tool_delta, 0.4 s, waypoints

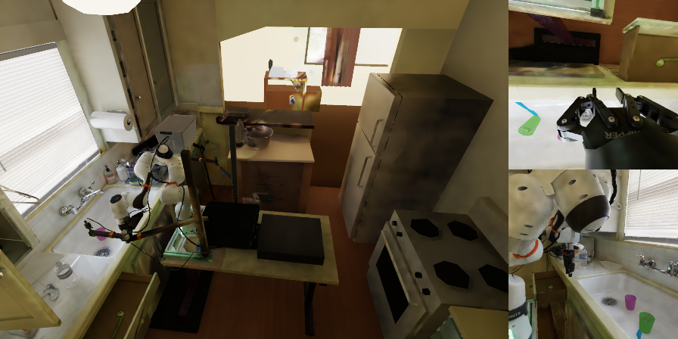R -840 1358 1127, -1 100 -7, -4 -8 -100, 47. Camera 1427, 0 57 82, 100 0 0

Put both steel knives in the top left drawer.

R453350420532503473494
